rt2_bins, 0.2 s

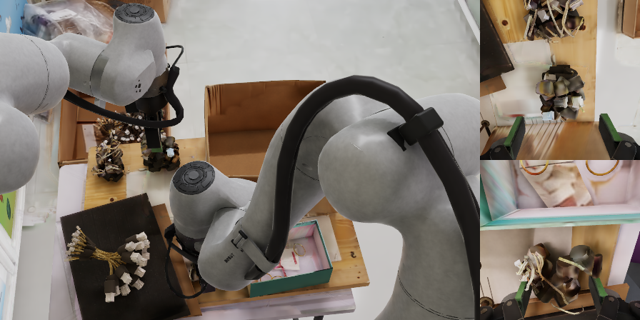R 328 20 15, -1 0 -100, -98 -18 1, 67. L 610 124 117, 0 0 -100, 100 5 0, 85. Camera -183 -49 1120, 58 -1 -81, -1 -100 0

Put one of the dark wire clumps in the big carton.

0 128 129 151 128 128 129 175 128 128 128 128 128 128 0
